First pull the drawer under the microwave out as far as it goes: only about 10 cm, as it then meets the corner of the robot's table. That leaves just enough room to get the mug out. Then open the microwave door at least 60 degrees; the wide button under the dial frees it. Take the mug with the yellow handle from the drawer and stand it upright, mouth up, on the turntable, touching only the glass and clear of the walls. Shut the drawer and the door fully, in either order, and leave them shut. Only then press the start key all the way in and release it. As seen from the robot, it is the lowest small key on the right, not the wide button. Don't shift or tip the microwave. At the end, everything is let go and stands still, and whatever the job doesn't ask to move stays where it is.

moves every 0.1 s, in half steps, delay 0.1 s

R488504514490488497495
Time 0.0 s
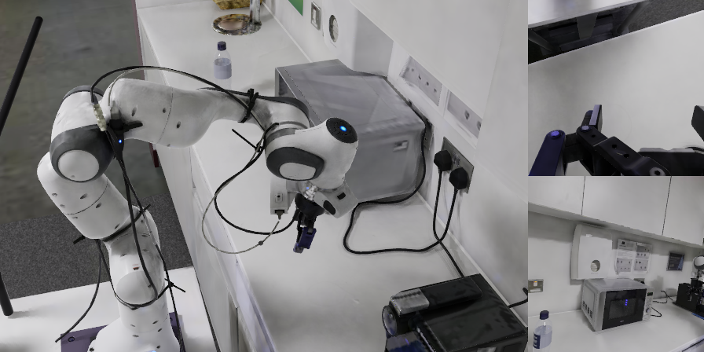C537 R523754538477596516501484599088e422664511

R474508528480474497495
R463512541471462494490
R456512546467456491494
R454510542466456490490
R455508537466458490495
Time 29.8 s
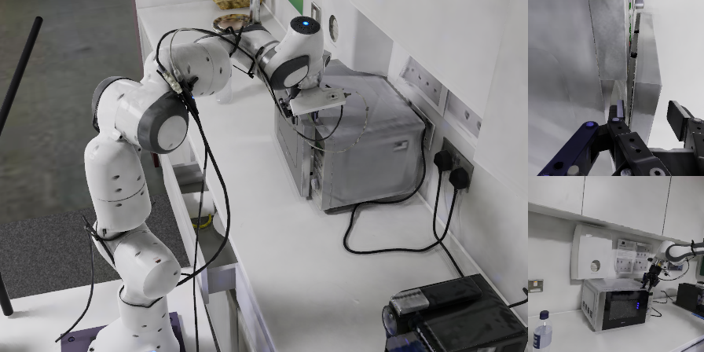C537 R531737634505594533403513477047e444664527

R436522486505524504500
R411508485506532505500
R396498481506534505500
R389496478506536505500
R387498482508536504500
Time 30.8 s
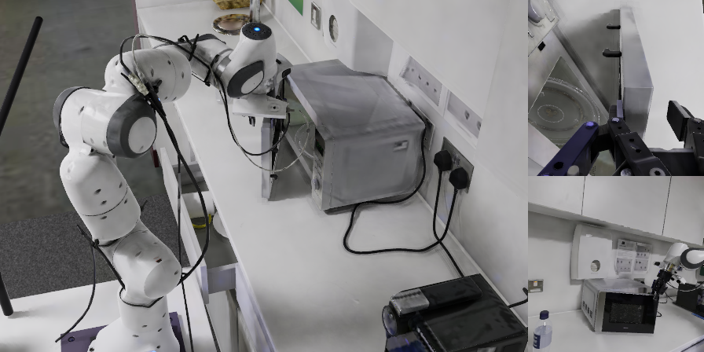C537 R499739636504594533401499516047e428663518

R403506505507536507500
R404506509506538505500
R408508511506538505500
R409508517507538507500
R413508522507536507500
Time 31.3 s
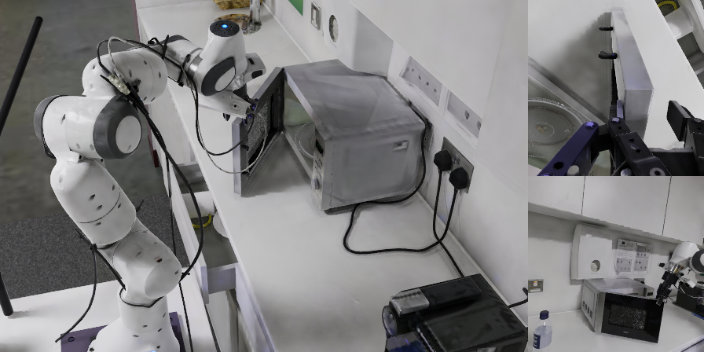C537 R483739640505594534407492536047e422664515

R417508524507536507500
R420508532507536507500
R420508536507538507500
R424506541507536507500
R430502550506536508500
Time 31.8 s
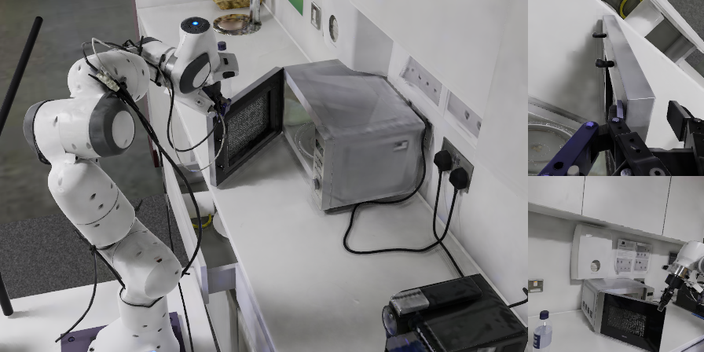C537 R464740648505594535419483557047e418664516

R437500557506536508500
R443500565506536508500
R447502574506536508500
R450504579506534508500
R451504583506534508500
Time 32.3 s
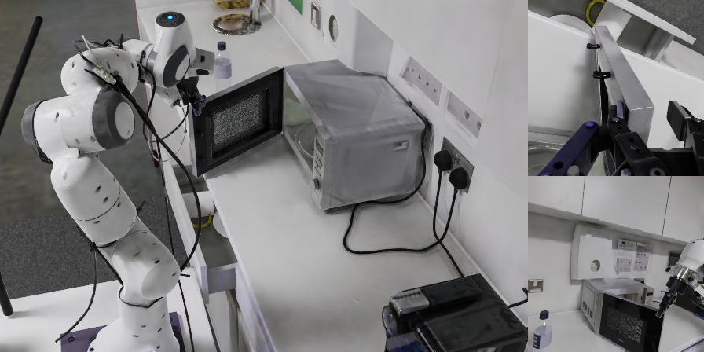C537 R451739659506593536436476573047e418665520

R469504564506524505500
R471504570506524505500
R471504574505526507500
R463504587506530508500
R470504572505522507500
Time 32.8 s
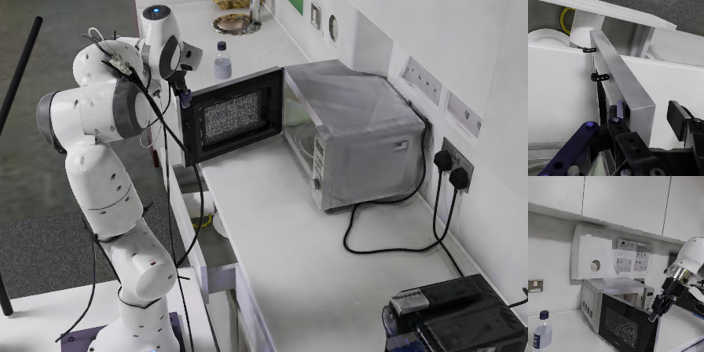C537 R443739670508593536452472583047e425665529

R472504578507520510500
R472504586507522510500
R468504596505526511500
R469508578505520511500
R467510582502520513500
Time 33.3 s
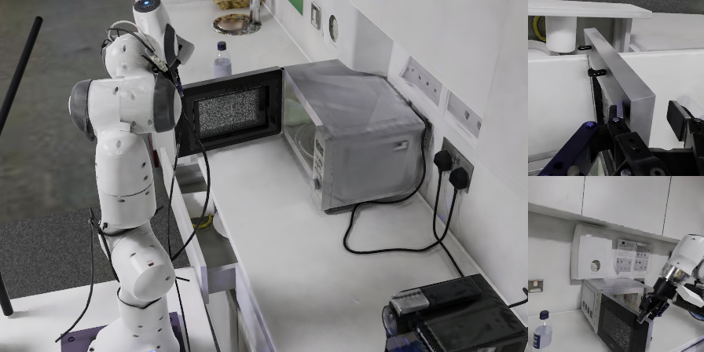C537 R439738683510592538466467588047e437666539

R468512586502522513500
R466512583500520510500
R467514582501518509500
R471514574500516507500
R476514563501514504500
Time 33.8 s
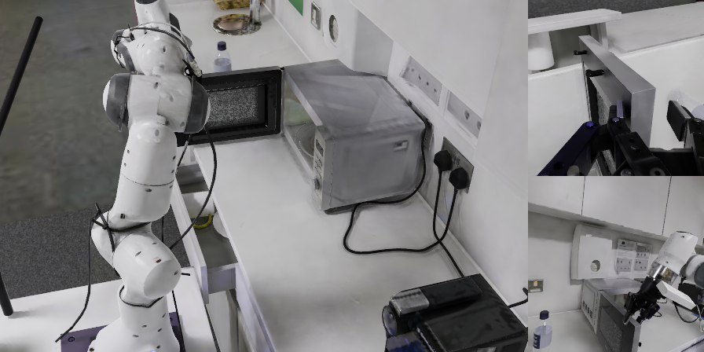C537 R436738696507592539482463591047e449673552

R480514544500508500500
R479512537499506498500
R480510531499506496500
R479506529499506496500
R481506528499504496500
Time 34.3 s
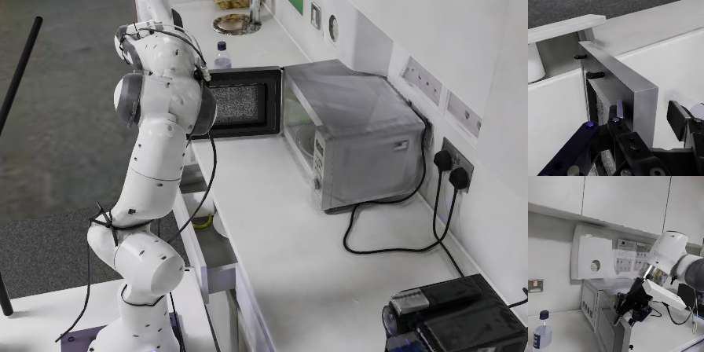C537 R435739704506592538492463592047e452678560

R479506529502504496500
R478506535
R477506541506502498500
R477506543508500497500
R476506542508498497500
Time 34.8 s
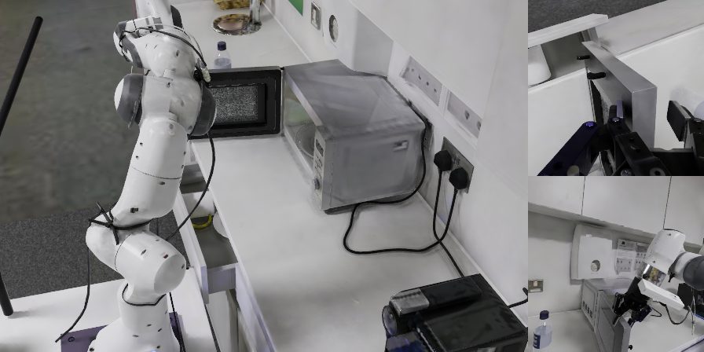C537 R435739704507594534496466594047e452680563

R476504542510498498500
R474504543510496498500
R474504543512496496500
R474504543512496496500
R474504543512496496500
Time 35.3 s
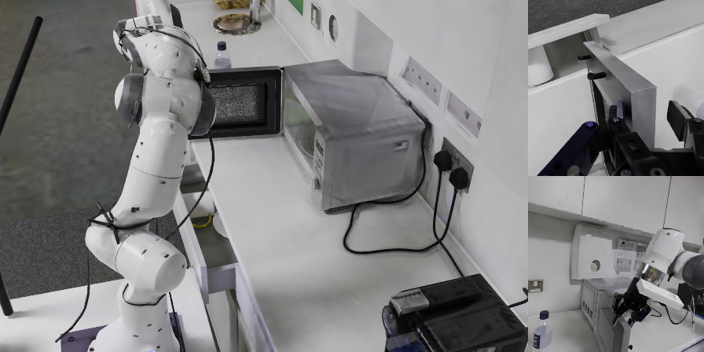C537 R435739704508594533497467594047e452680563

R474504543512494496500
R474504543512494496500
R477474523511488495500
R478444503511482492500
R485436476507480493500
R493430449504480492500
R498440431500482490500
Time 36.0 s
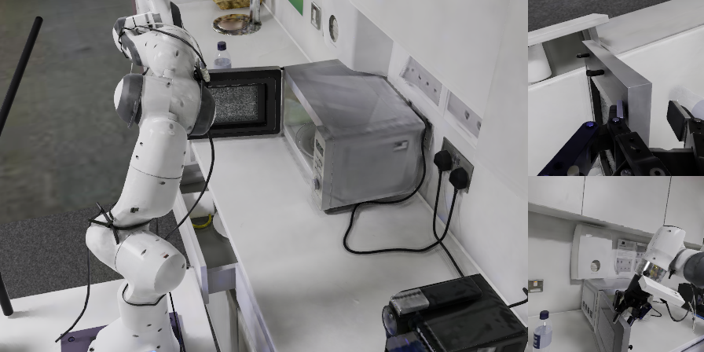C537 R435733703506593536493465593047e451678561

R505470406492484489500
R508496389485486486500
R512510379482488485500
R511514397485490486500
R515530399484490484505
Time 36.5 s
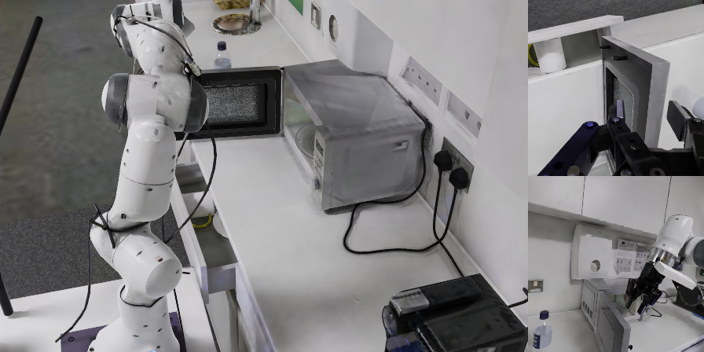C537 R438727690504595531487470594047e447672550

R513546398484490484505
R513550408485490486500
R510570424487492485506
R508586443488492486506
R505602455489492488505
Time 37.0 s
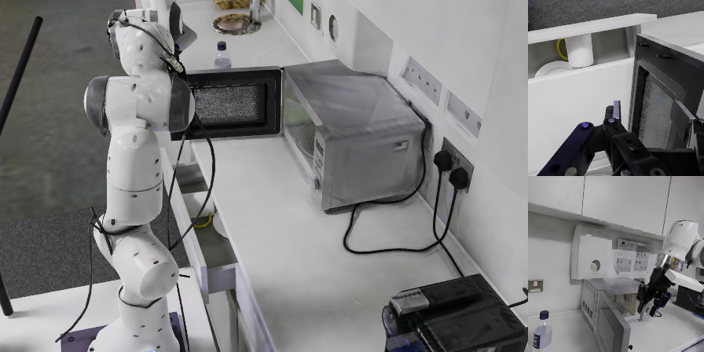C537 R440734678507597522483479596058e442668543

R504582470495492489500
R507584478498492490506
R510590483498492490506
R510602483495490489506
R508588487498492490500
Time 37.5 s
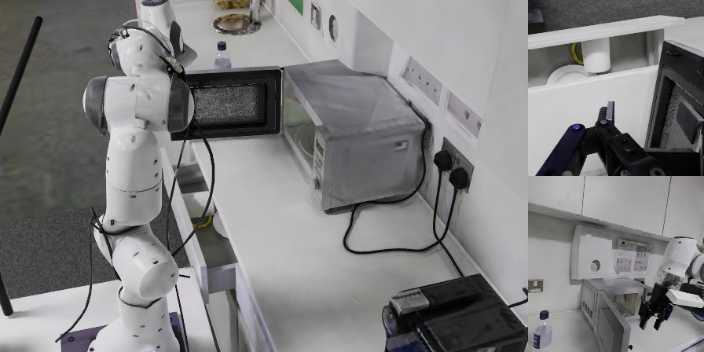C537 R441749673508598517481485597064e443668543

R503592490497492492506
R501596492497494492506
R500606490496494491500
R497590492499494491500
R494592492497494492505
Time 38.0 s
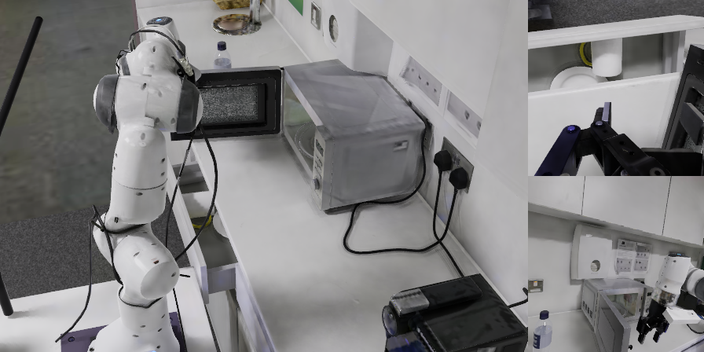C537 R443764671508599513479489597070e447670547

R496596491497494492505
R498604490496494491500
R494590492497494492500
R493592490497492492506
R493596490497492492506
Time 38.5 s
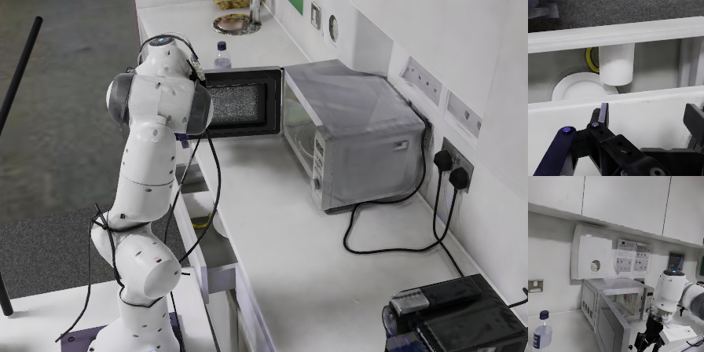C537 R443779670509599508478494597076e452674552

R495600489497492492505
R493588490498494494500
R491580491498494494506
R491570491500494493506
R491562491500492493506
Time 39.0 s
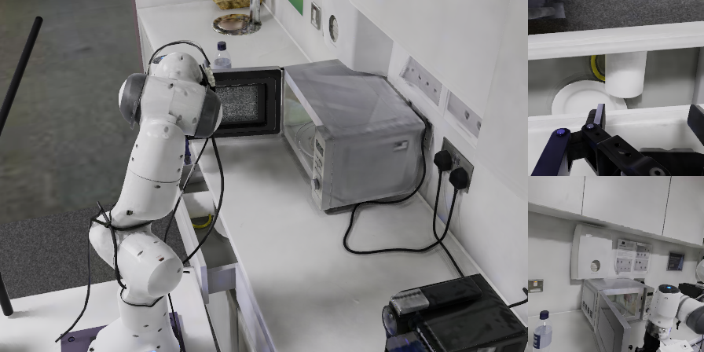C537 R444793668510599504477498597088e455678558

R490554492500492493500
R491548494503492493500
R492540496503494493500
R492536496503494493500
R491534494503494493500
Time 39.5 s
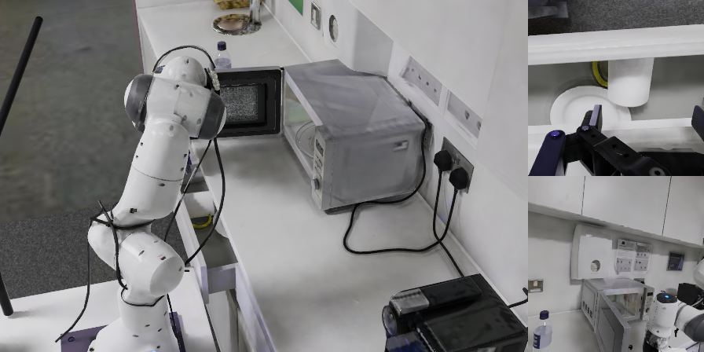C537 R444800668511599502476500597087e457681561

R491532494503494493500
R491532494503492493500
R492528496504492495500
R490522497504494495500
R490516497504494495500
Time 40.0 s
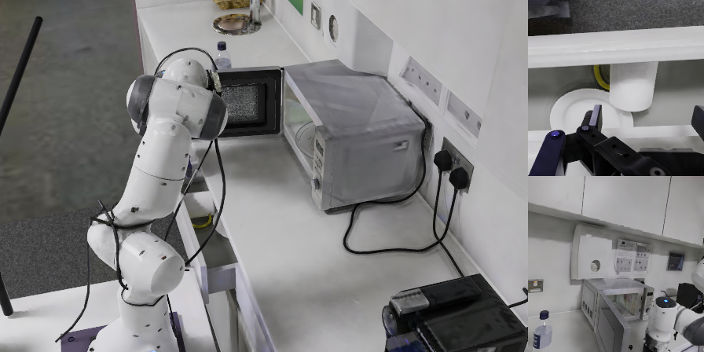C537 R444803667511599501475501597087e458682563

R490514497504494495500
R492512499505494494500
R492512499505494494500
R490512497505494494500
R490512497503494493500
R492512496503494493500
R492512496503494493500
R492512496503494493500
R492512496503494493500
R492512496503494493500
R492510496504494495500
R494506495503496498500
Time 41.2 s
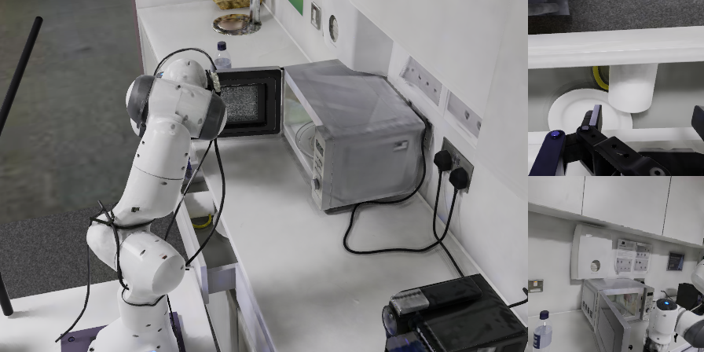C537 R443804668512599502474501597087e457682563

R498502494
R504500495
R505498497
R504498495
R502498496
R502498496
R502498496
R502498496
R502498496
R504498495
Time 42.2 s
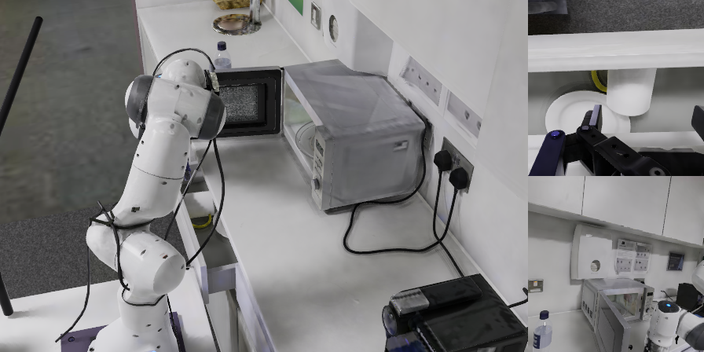C537 R443805668513599503473500596087e457682564

R504496495
R504496495
R502494496
R502494496
R504520499499498508500
R506546505494498519500
R506570505493498522500
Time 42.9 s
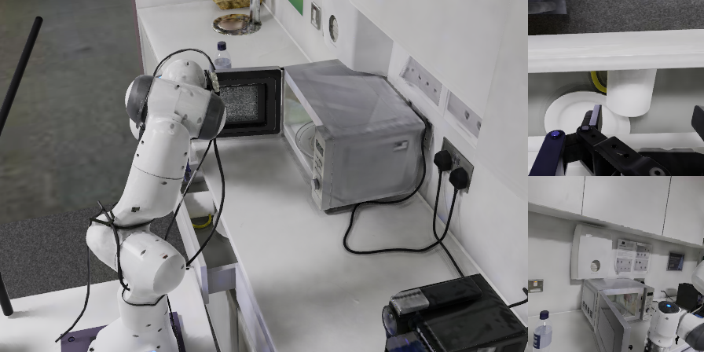C537 R443807667512599503473500596087e458683565

R502584506493498522500
R498566511495498518500
R494558512496498512500
R492546513499498508500
R495542513499498506500
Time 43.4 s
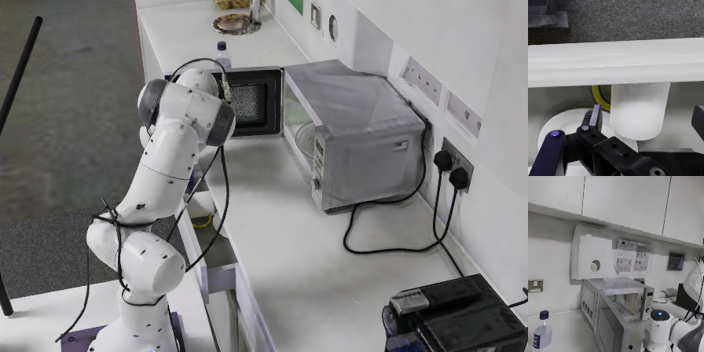C537 R444819666504600500474501597087e462688568

R495530513
R498528514
R498524514
R499524513
R499524513
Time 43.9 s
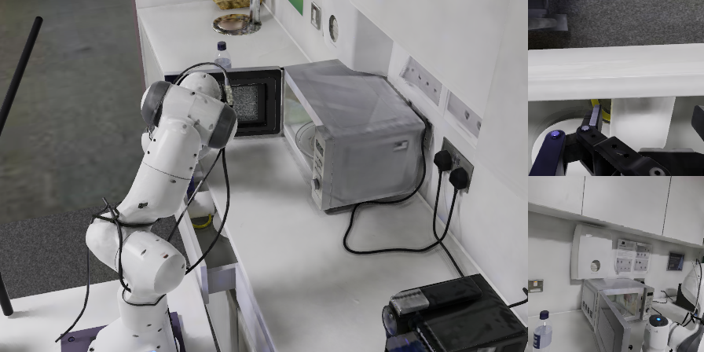C537 R444824665503600500473501596087e463691571

R499524513
R499524513
R498524514
R499518516
R499512516
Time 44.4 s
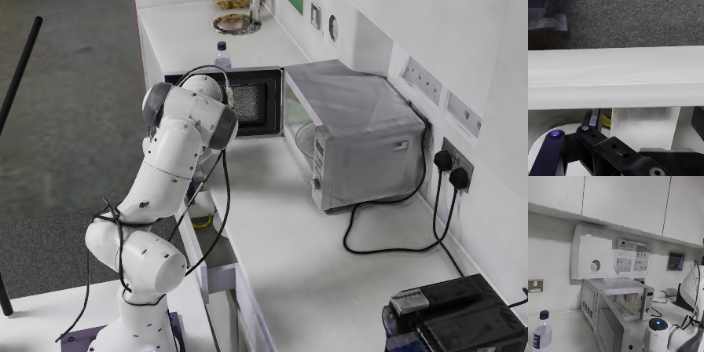C537 R444828665503600500473501596087e463693572

R499506516
R499504516
R500504514
R499504513
R500504507
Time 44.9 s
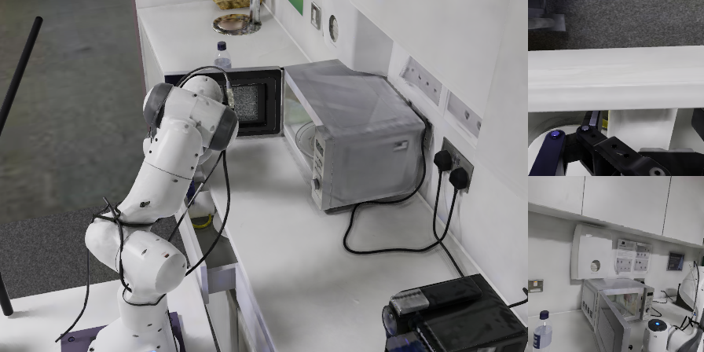C537 R443828667502600501473500596087e463694573

R500504503
hold
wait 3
R501508502
R502520503
R502530503
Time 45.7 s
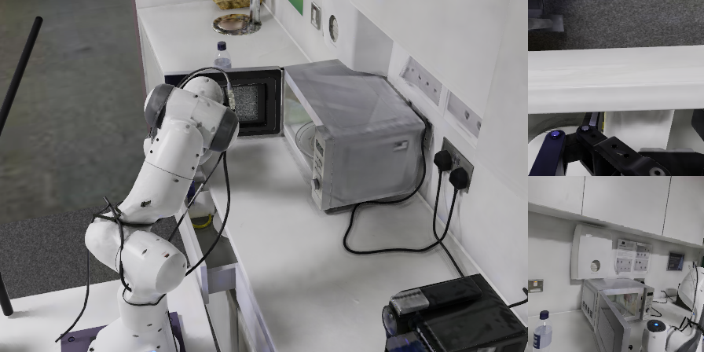C537 R443830667502600500473500596087e464696574

R501536504
R498534504
R497532507
R499528506
R499524506
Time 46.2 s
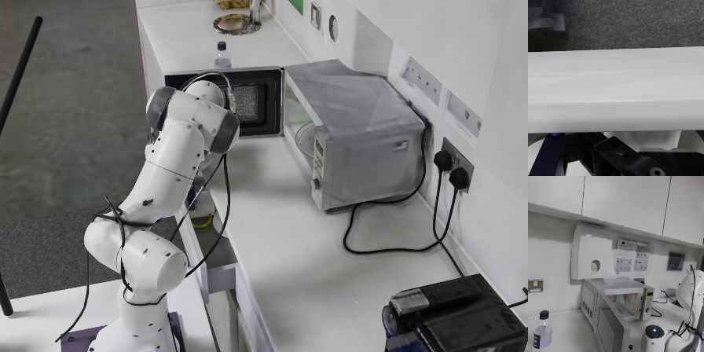C537 R444836667503600499473502596087e464699577

R498522504
R498520504
R498514504
R498514504
R498516504
